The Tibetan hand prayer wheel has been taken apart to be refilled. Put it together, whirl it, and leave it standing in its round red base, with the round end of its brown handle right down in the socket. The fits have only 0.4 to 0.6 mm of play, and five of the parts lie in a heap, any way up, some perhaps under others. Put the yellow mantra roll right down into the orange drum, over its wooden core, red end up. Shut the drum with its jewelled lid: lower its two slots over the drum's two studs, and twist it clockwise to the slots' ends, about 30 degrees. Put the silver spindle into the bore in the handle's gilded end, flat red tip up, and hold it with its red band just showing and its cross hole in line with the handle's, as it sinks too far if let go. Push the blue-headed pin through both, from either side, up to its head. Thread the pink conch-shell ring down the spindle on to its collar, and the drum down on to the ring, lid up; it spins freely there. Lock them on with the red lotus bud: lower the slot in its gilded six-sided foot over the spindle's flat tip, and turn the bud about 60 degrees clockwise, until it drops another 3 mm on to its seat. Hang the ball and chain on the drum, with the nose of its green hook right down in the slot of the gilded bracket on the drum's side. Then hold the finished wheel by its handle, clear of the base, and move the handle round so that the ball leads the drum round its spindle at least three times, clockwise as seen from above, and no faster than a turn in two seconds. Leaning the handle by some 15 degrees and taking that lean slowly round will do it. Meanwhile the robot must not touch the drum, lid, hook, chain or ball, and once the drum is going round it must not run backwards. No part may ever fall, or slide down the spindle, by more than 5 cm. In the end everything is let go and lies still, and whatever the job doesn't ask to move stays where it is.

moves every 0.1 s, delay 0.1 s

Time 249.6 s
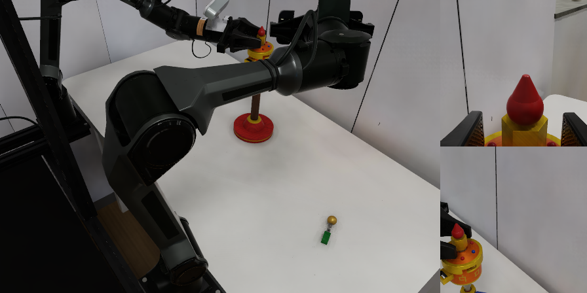C543 R546565408505520598600499495084 L530598453594499465465501406040

hold
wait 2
R508513498497503501490 L492499503
R516526495493505503490 L484497507
R519530495492506503481 L482495507
R521537493490507503481 L478491507
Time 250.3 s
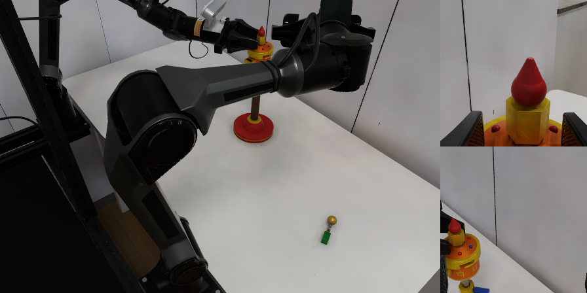C543 R547568407506522597600501493071 L528599454594501467467500406040

R523541491490508503481 L475491506501502498500
R525544488489509503481 L472491506501502498500
R519534491491507502486 L480492503
R517533489491507502494 L479493502
R517536487490507502500 L476494503
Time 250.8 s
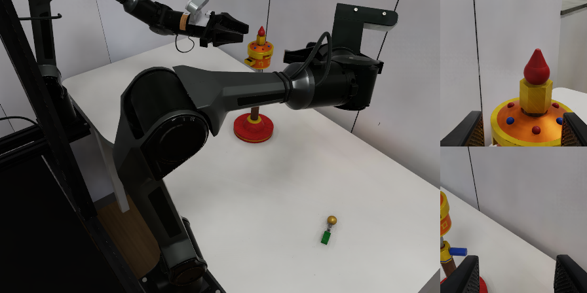C543 R554582404513534593599505485039 L519597459595500468468501405040

R520543485488508503500 L472493503
R516535488490507502500 L479493502
R515535486490507502500 L488494499
R515537484490507502500 L494496497
R516542481488507502500 L497497496
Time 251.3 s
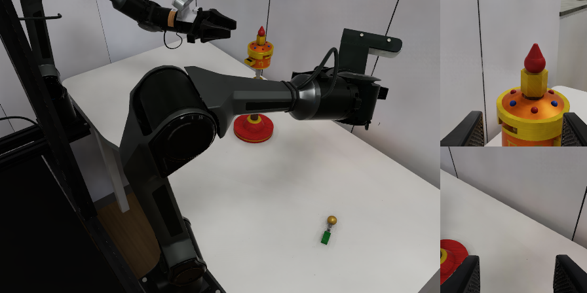C543 R560594399518545588597507477039 L512595461595500468468501405040

R513534485490506502500 L497497495
R511534483490505502500 L498496495
R511537480489506502500 L498496495
R512543477488506502500 L498496496
R509534482490505502500 L499497497
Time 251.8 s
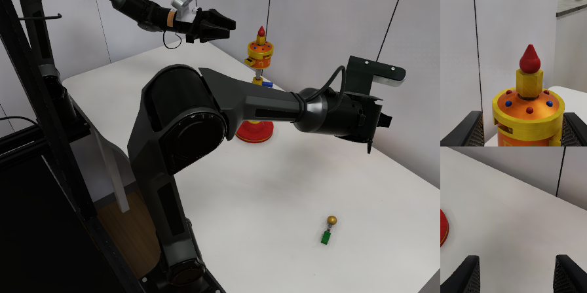C543 R564608393522556580595507469039 L512595461594499466467501406040

R508534481490505502500 L499499499
R507536478489505501500
R507541474487505502500
R506533479489504501500
R504532478489503501500
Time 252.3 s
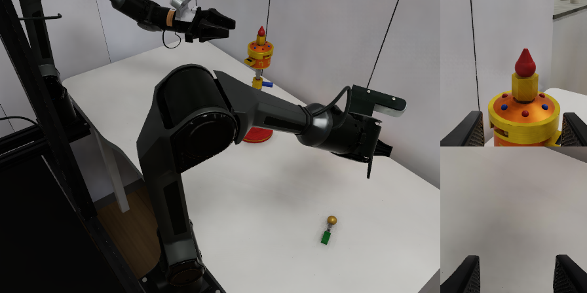C543 R566621385524567571592507462039 L511595460594499466466501406040

R503535476489504502500
R502540472487504503500
R502532477490503502500
R500531476489503501500
R499533474489503502500
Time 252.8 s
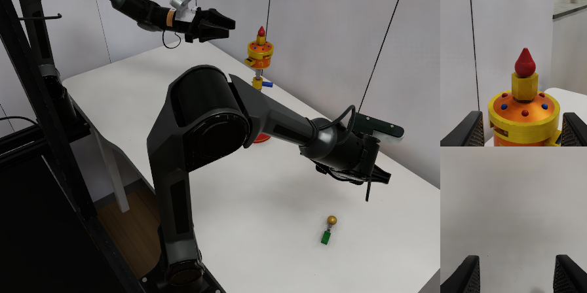C543 R567633377523576561590506458039 L511595460594499466466501406040

R498538469487503502500
R498530475489502502500
R496530475489501501500
R494530474489501502500
R493532472489501502500
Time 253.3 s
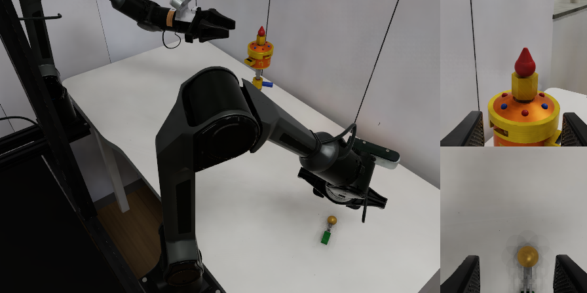C543 R565645368522584550589504454039 L511595460594499466466501406040

R494528474490501502500
R495523478491500501500
R495518481492499500500
R495516484493499500500
R496514486494499500500
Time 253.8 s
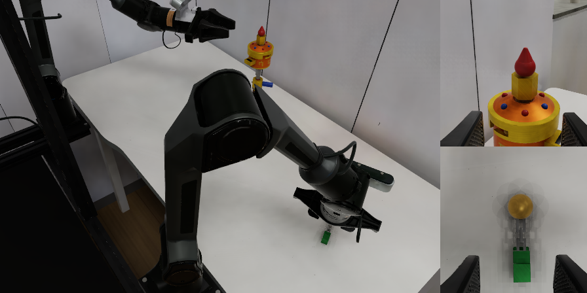C543 R563654360520589541588503452039 L511595460594499466466501406040

R496512488494499500500
R497511489494499500500
R497510489495499500500
R496510489495499500500
R496510489496499500500
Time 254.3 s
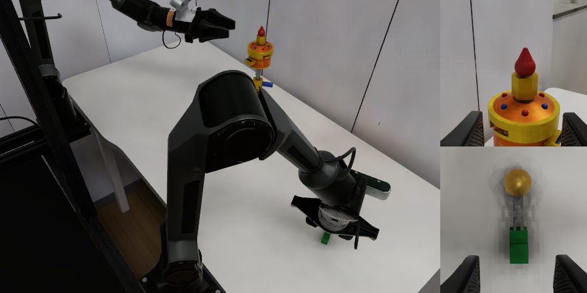C543 R562657357518591537588502452039 L511595460594499466466501406040

R497508492496499500500
R498506494497499499500
R499504495497499499500
R499504496497499499500
R499503496498499499500
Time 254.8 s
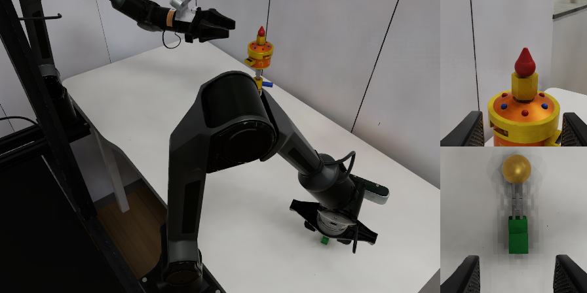C543 R561658356518592536587502452039 L511595460594499466466501406040

R499503496
R499503497
R500502498
hold
hold
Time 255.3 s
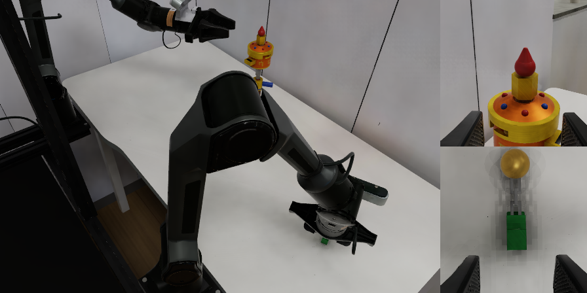C543 R561659355519592535588500452039 L511595460594499466466501406040

hold
hold
R500507501500499500495
R502514503500499500495
R502519504
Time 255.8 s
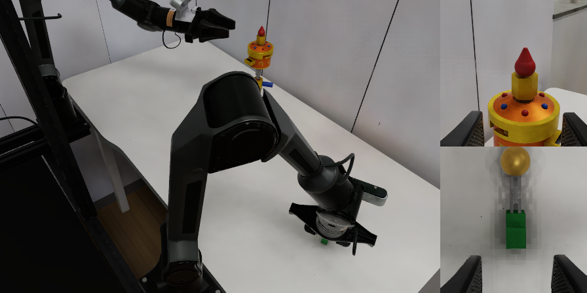C543 R561661355518592534588500453036 L511595460594499466466501406040

R503518506
R503514506501500500500
R502511506
R502509506
R502508506
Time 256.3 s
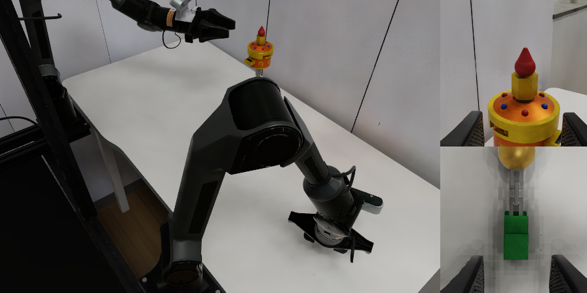C543 R561668355517592534589500454035 L511595460594499466466501406040

R502506505
R501506505
R501507505
R501506505
R500503505
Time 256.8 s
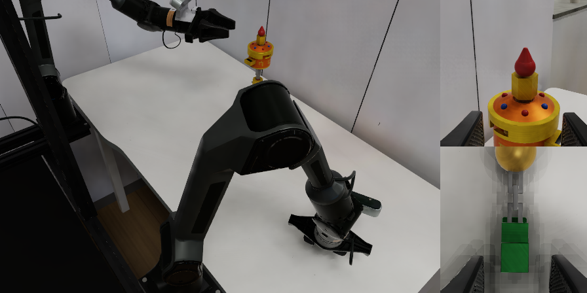C543 R562671356518592534589500454035 L511595460594499466466501406040

R500500504
R500499504
R499499504
R499499504
R499499503
R499499502
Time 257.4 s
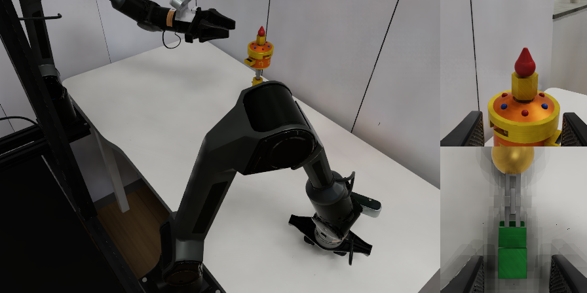C543 R563671356518592534589499454035 L511595460594499466466501406040

hold
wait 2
R500500501500500500492
R500500501500500500492
R500499500500500500485
R500500500500500500485
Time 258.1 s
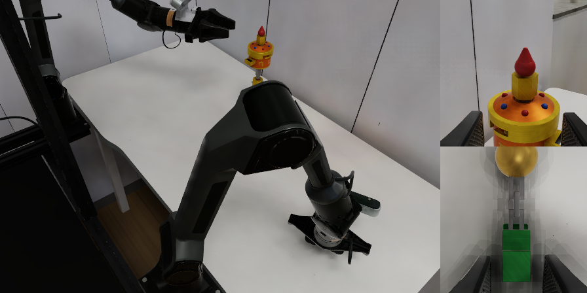C543 R562671357518592534589499454024 L511595460594499466466501406040

R500500500500500500487
R500500500500500500490
R500500500500500500491
R500500500500500500495
R500500500500500500495
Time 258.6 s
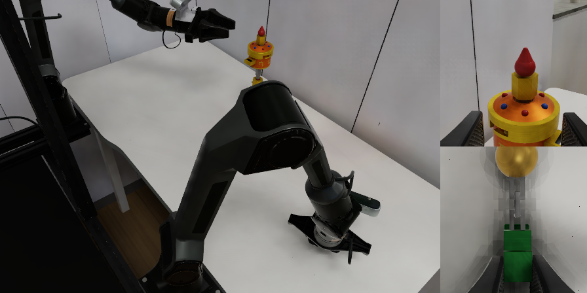C543 R562671357518592534589499454013 L511595460594499466466501406040

R500500500500500500495
R500500500
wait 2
R501493500 L488494506501500505519
R501486501 L476488512502499510519
R501482501 L471486516502498512510
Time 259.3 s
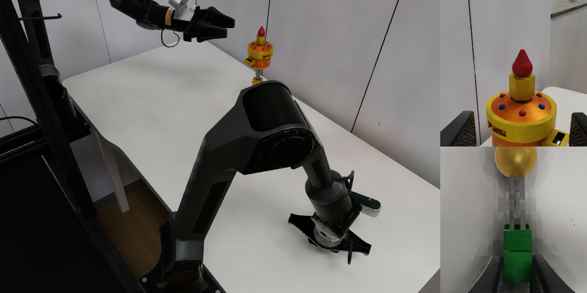C543 R562671356518592534588500453014 L509593460594501465465501406054

R502477502 L468490521503495514500
R504473502 L468493524504492515500
R505473502 L471495523503491514500
R504472503499495497490 L483498516502493510500
R502471505498493495490 L494500510500496505500
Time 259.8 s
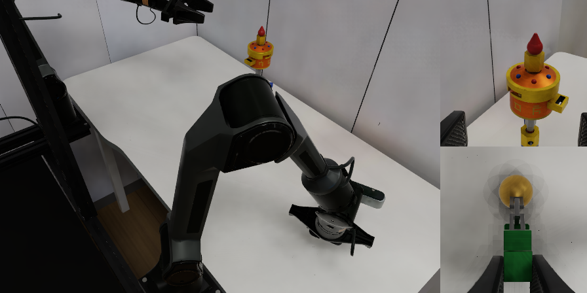C543 R561663357517593534588501453014 L496588468594518471470501404059

R501471510496487493490 L500500507500497502500
R500473513494483491490 L502499506
R500474514493480490490 L502499505
R500475514493479489490 L502498504
R500475514492478489490 L502498504
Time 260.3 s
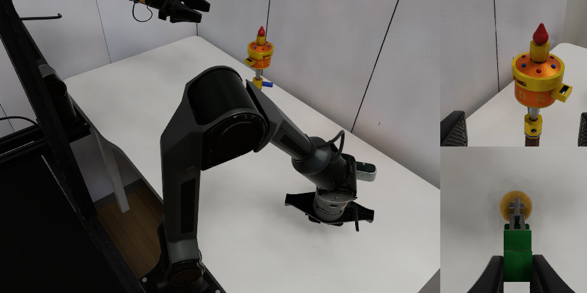C543 R559655361518593531596491472013 L495588469594521473472500404059

R500474514492478488490 L501499503
R500474513492479488490
R501474512492479487490
R501477513491479488490
R500480514491479489490
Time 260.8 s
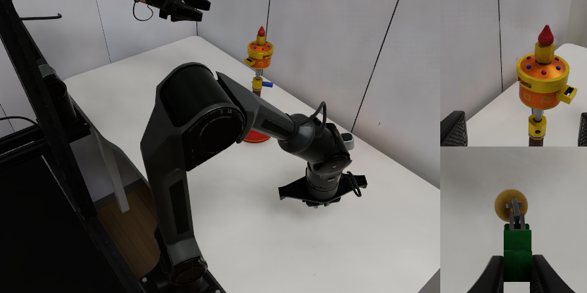C543 R557647366520594527597478504013 L495588470594521474473500404059

R500485515490479490490
R499488516490480491490
R499490517490480491490
R500490517490480491490
R500491518490479490490
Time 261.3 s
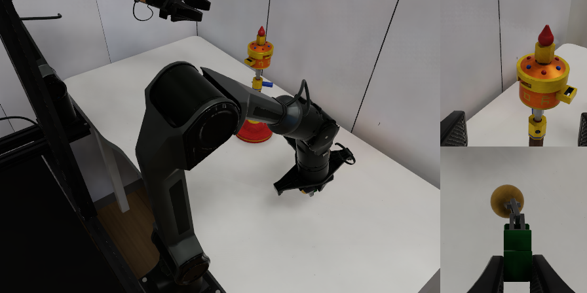C543 R554644372523595520589471536014 L495588470594521474473500404059

R501492518489479490490
R501492519489479490490
R501491519489480490490
R502490519490481489490
R503490518492484490490
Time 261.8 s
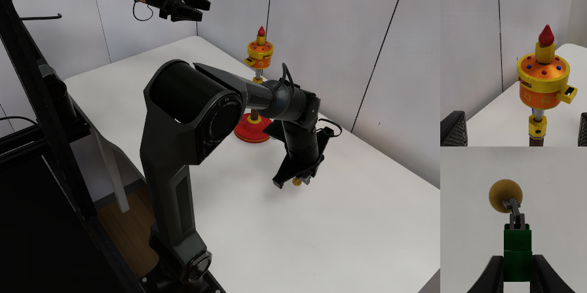C543 R551642379528595513570470565014 L495588470594521474473500404059

R504491515494487491490
R504491513495489493490
R504492512496491493490
R504492511496492494490
R504492511497492494490
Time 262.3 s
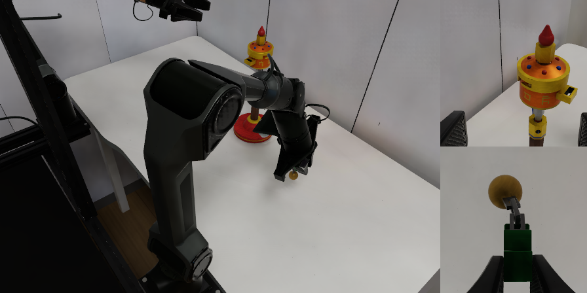C543 R551640384534593511555471578014 L495588470594521474473500404059

R504492511497493494490
R504492510498494494490
R505493507499496496490
R506494505500498497490
R506495504
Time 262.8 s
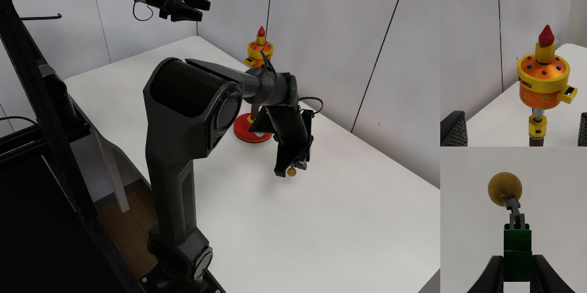C543 R550639386537592510548471583014 L495588470594521474473500404059

R505495504
R505495504
R505496503
R503498502
hold
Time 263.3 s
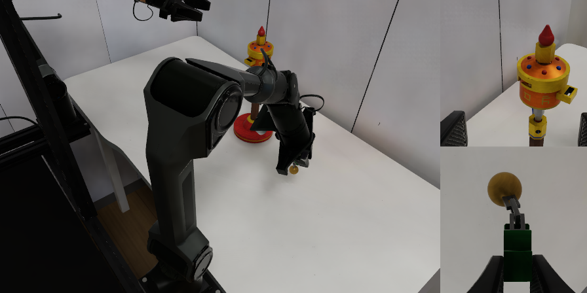C543 R551638387539591511547470583014 L495588470594521474473500404059

hold
hold
R498495508497494496490
R496492516494487492490
R494488523493483489490
R494487525493482487490
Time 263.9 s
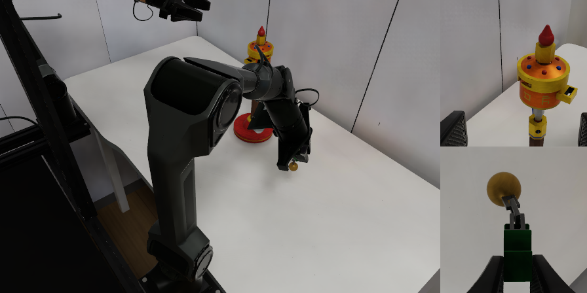C543 R551636391543590511537471588014 L495588470594521474473500404059

R493485526493482487490
R493484526493483486490
R491482527494483486490
R490482527494483485490
R488480529495483484490
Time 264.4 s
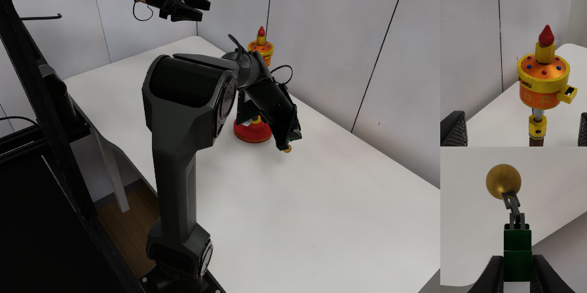C543 R547630403555581517506476597014 L495588470594521474473500404059

R487479530496483484490
R485477531497484484490
R483476532497484484490
R480474532498484483490
R478473532499484483490
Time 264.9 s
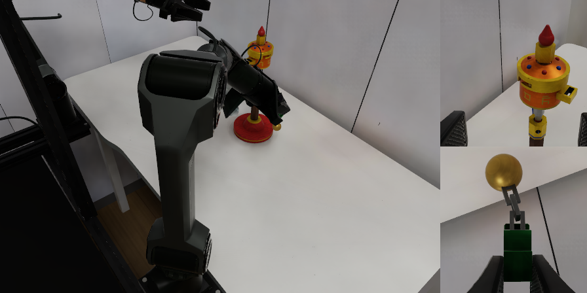C543 R540621417566569529476483596014 L495588470594521474473500404059

R475472532500484483490
R473471532501484483490
R470470531502485483490
R468469530503485483490
R468470527503486484490
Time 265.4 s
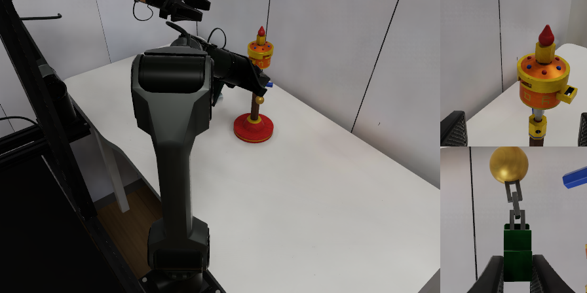C543 R528611431571553547450492586014 L495588470594521474473500404059

R469471524504487485490
R477476519503491488490
R483481515503493490490
R495488511502496494490
R503493509501499496490
